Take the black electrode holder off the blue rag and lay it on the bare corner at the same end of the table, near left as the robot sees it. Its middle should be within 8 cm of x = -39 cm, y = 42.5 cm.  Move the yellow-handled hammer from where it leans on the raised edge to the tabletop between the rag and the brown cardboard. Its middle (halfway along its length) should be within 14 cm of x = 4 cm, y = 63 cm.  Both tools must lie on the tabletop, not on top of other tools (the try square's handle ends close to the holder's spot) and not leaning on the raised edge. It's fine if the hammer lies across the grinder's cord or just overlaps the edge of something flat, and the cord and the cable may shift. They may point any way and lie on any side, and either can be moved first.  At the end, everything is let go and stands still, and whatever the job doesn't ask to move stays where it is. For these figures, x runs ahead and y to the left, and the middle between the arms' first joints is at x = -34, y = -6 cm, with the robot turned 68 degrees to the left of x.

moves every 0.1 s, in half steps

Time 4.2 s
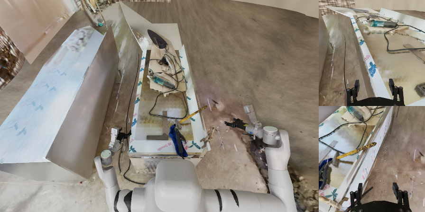C551 R628700379468560574593504537070e648694260 L438735381526529592596499473070e440757256

L525496494502514513484
L553492488504528525484
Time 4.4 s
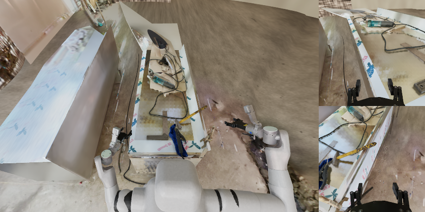C551 R628700379468560574593504537070e648694260 L442734380531530590594505466061e437756256

L575492483505542535490
L587492481507548542500
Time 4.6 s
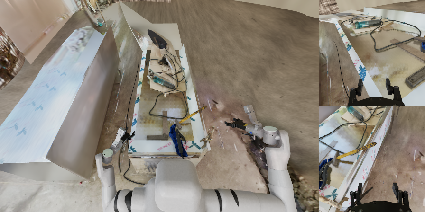C551 R628700379468560574593504537070e648694260 L450733378541532585586518452055e429753256

L589492480507550547500
L594494479507552547500
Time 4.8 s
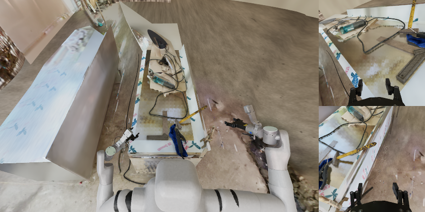C551 R628700379468560574593504537070e648694260 L460732376550538578571533438055e421748258

L594494479507552547500
L592494478508552545500
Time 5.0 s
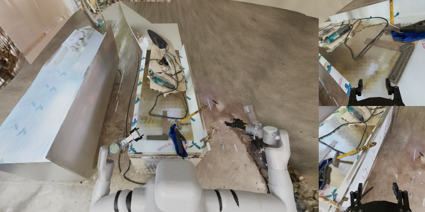C551 R628700379468560574593504537070e648694260 L470732373558545568552545427055e414742263

L592496478508552545500
L591498482510550546500
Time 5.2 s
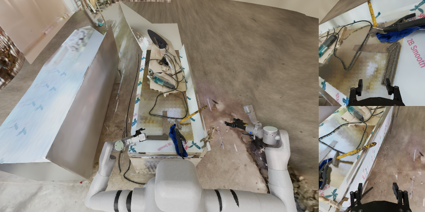C551 R628700379468560574593504537070e648694260 L479732371562553558529553421055e408735271

L591498482510550546500
L591498482510552546500e479420611
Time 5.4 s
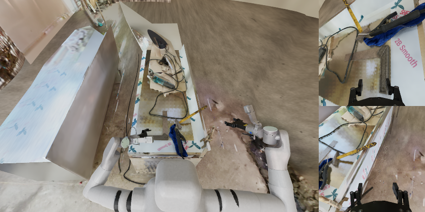C551 R628700379468560574593504537070e648694260 L489733368563561548505559419055e406729281

L590496484510552546500e501424621
L585500485509550547500
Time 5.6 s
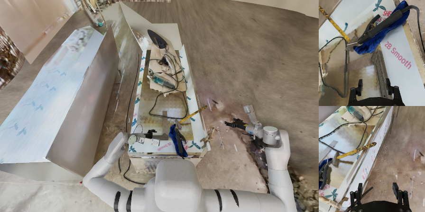C551 R628700379468560574593504537070e648694260 L498734366559571538480559422055e407722293

L594498485511552544500
L599498483509552541500
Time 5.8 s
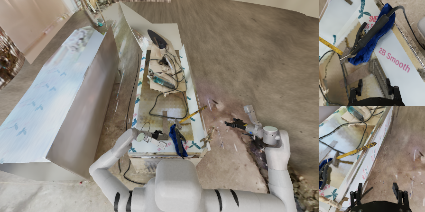C551 R628700379468560574593504537070e648694260 L508734364554579529456556430055e413716306

L594502483511552544500e551372612
L587506487512552546500
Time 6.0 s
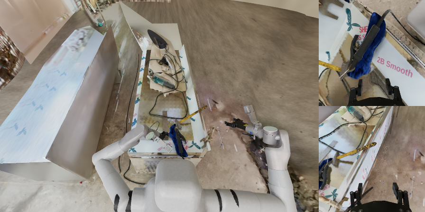C551 R628700379468560574593504537070e648694260 L517736362546586522436550442055e419704317

L584508490512550546500
L587510485510550546500e617362573
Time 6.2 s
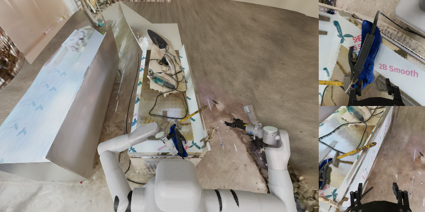C551 R628700379468560574593504537070e648694260 L526737359536592516419539457055e429692326

L582510488511548544500
L577512492513546542500
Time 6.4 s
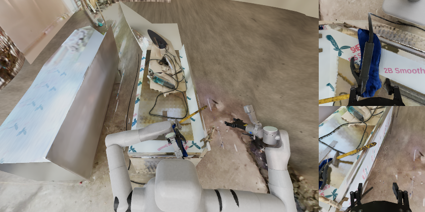C551 R628700379468560574593504537070e648694260 L535738358524596515407527474055e442680331

L562512491508536532500e616416514
L546508495506526525500e595434501
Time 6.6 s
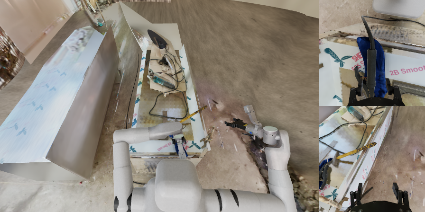C551 R628700379468560574593504537070e648694260 L541740356516598514403518486055e453673332

L521502505506512515500
L508500503503504505500
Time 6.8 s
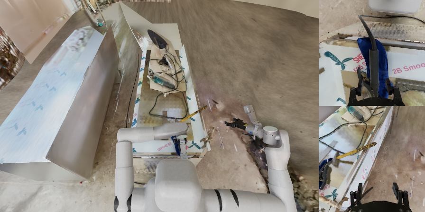C551 R628700379468560574593504537070e648694260 L543740357512598515401514490055e457670332

hold
hold
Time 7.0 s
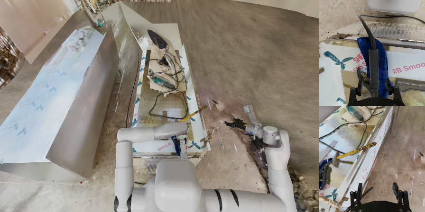C551 R628700379468560574593504537070e648694260 L543740357512598515401514490055e457670332

hold
L503528505
L507554511501500504500
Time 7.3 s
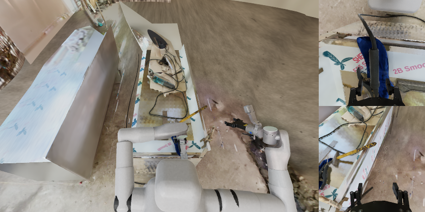C551 R628700379468560574593504537070e648694260 L543743358512598516401513490055e458671332

L506570508498500506500e533504503
L508570507498500506500e534498501
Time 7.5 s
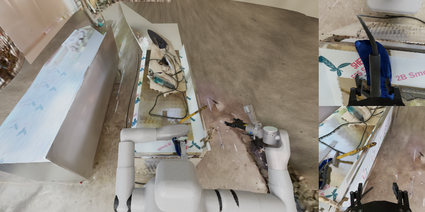C551 R628700379468560574593504537070e648694260 L544750358510598514401512490055e461672332

L500554513501498504483
L504540508499500502483
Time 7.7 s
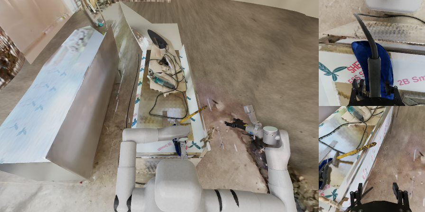C551 R628700379468560574593504537070e648694260 L544755359509599515401510490045e464672333

L501522503500500500460e512488496
L503508499500500500460e511474493
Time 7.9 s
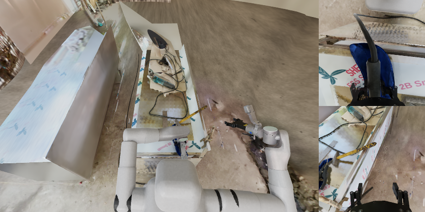C551 R628700379468560574593504537070e648694260 L545757359509599514401511489029e464672333

L499498504502500501472
L499498504502500501472
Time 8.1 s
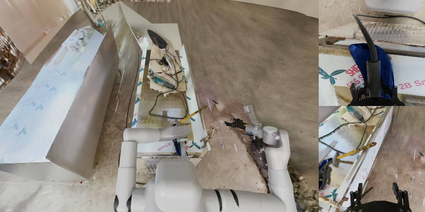C551 R628700379468560574593504537070e648694260 L544757359509599514401510490029e465670332

L499488504502500501473
L501476503e503472491
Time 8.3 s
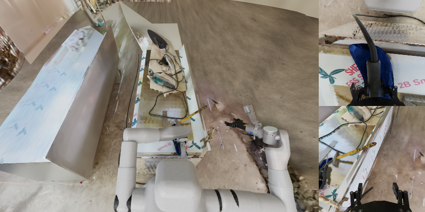C551 R628700379468560574593504537070e648694260 L544756359508599514401510489029e465668332

L500456500e500458487
L496440505
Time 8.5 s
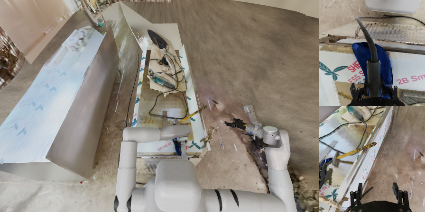C551 R628700379468560574593504537070e648694260 L544752359508599514401509490028e465665330

L487434506
L482430504
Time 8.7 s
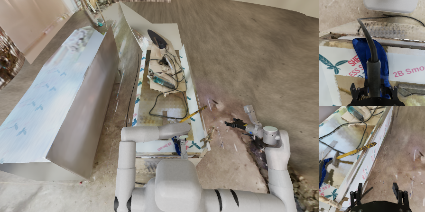C551 R628700379468560574593504537070e648694260 L542746359508599514401509490028e464661329

L489456502e486464485
L499482502e498476489
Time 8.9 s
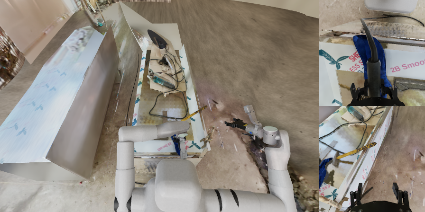C551 R628700379468560574593504537070e648694260 L541742360508599515401510489028e462659328

L499496502
hold
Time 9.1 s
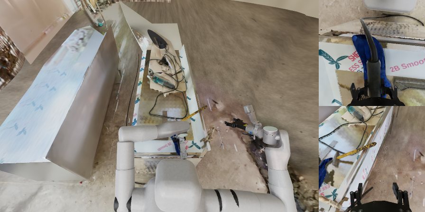C551 R628700379468560574593504537070e648694260 L541742360508599515401510490028e462658328

L503498499
L503498499
hold
L468498502
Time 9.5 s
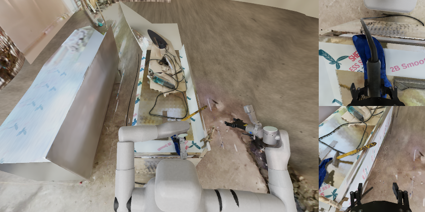C551 R628700379468560574593504537070e648694260 L540742359508599515401510490028e461658327

L432500502
L396500507500500500490
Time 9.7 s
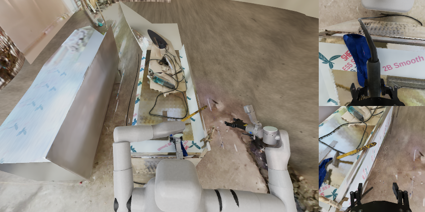C551 R628700379468560574593504537070e648694260 L532742360509599515401510490028e454656326

L383502503499502502490e407474468
L376502504501504503490e407472458
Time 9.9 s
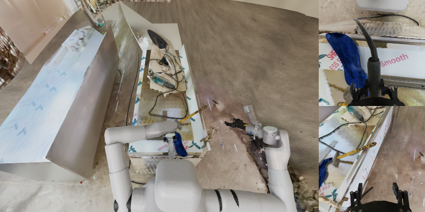C551 R628700379468560574593504537070e648694260 L520742360508599514401510492027e444654323

L374500504503504503475
L372500503501504503475
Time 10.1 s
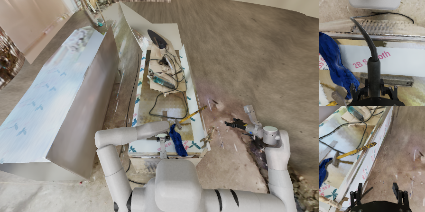C551 R628700379468560574593504537070e648694260 L507743360507599515401508494027e435653319

L375500502499504504474
L377500502501504503490
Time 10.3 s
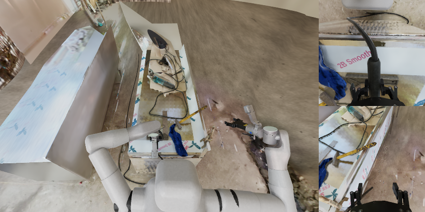C551 R628700379468560574593504537070e648694260 L494743361506599515400507497027e425655313

L375500502501504503490
L375502500
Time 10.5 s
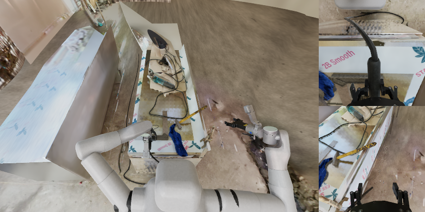C551 R628700379468560574593504537070e648694260 L482743361506599515400506499027e416657307

L377502502501502503490e426526433
L383518503e435536438
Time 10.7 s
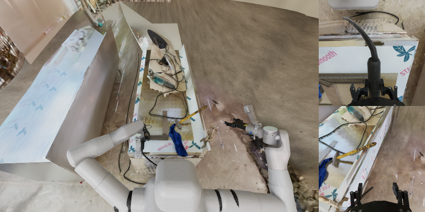C551 R628700379468560574593504537070e648694260 L469743361505599516400505500027e409660301

L392530501
L425552498
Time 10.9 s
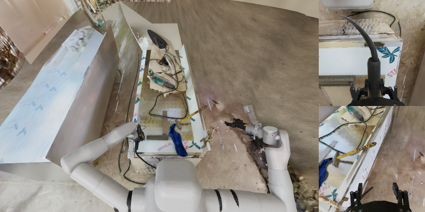C551 R628700379468560574593504537070e648694260 L459747362504599516400504500027e404664296

L454566497
L481558494
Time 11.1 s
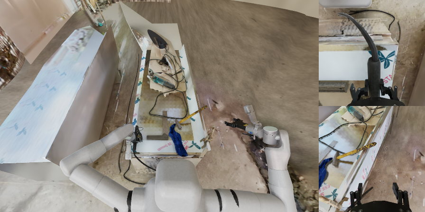C551 R628700379468560574593504537070e648694260 L455753362505599516400505500026e402668295

L492544493e492534504
L499524497498500499523e495526503
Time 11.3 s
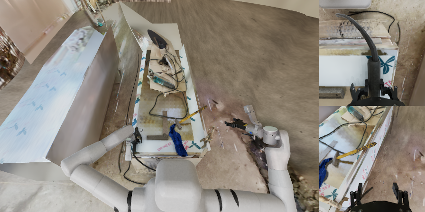C551 R628700379468560574593504537070e648694260 L455757361505599516400505500027e401670295

L501510498498500499523
L499502502500500500519
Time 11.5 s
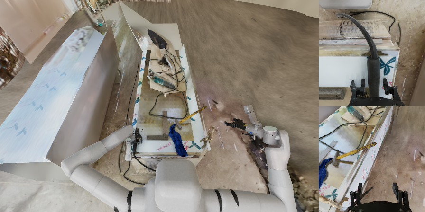C551 R628700379468560574593504537070e648694260 L455757361505599516400505500045e401671295

L498504499500500500505
hold
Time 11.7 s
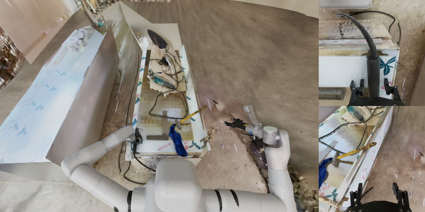C551 R628700379468560574593504537070e648694260 L455757361505599516400505500048e401671295

hold
hold
L500466500
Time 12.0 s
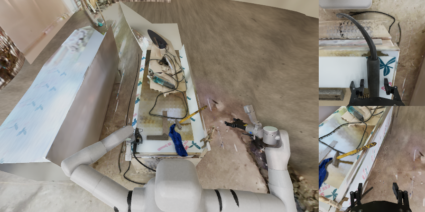C551 R628700379468560574593504537070e648694260 L455757361505599515400505500048e401671295

L502430501
L527406520496488492500
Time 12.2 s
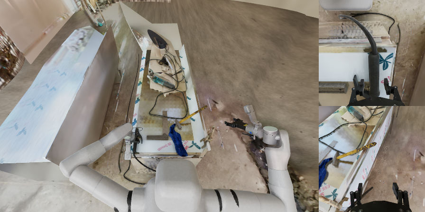C551 R628700379468560574593504537070e648694260 L456749361506599513400507498048e402668295

L550400532491476484500
L565430545487466477500
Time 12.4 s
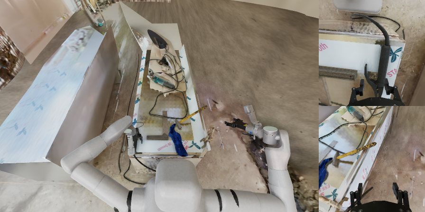C551 R628700379468560574593504537070e648694260 L463740364513599509402514487048e405664298

L574464550482458471500
L579490548477454469500
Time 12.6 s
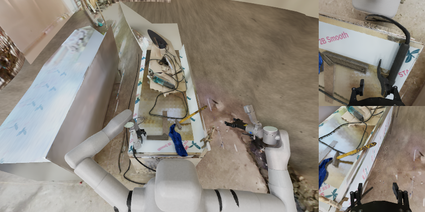C551 R628700379468560574593504537070e648694260 L471737368524597504408524469048e409661303

L581498549477454469500e548490552
L579500546477456469500e543498546
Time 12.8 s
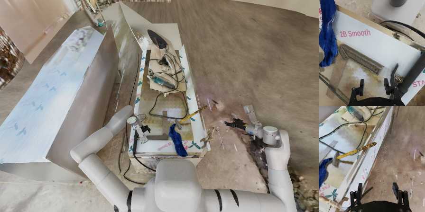C551 R628700379468560574593504537070e648694260 L480736373536593501418532452048e414661308

L578502545476456471500
L579502546477456469500
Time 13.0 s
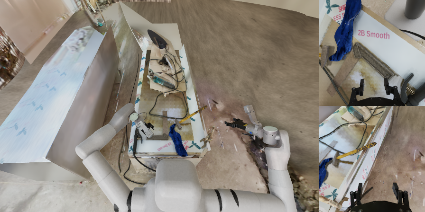C551 R628700379468560574593504537070e648694260 L489735378546589500432536436048e418662312

L582502545477456469500
L580502544477454469500
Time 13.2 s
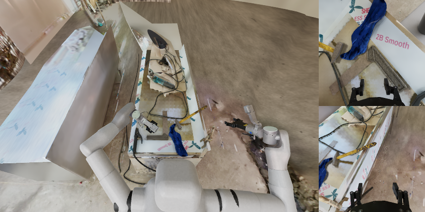C551 R628700379468560574593504537070e648694260 L498735383557582501449537423048e420665316

L583502543477456469500
L583502543476456466500
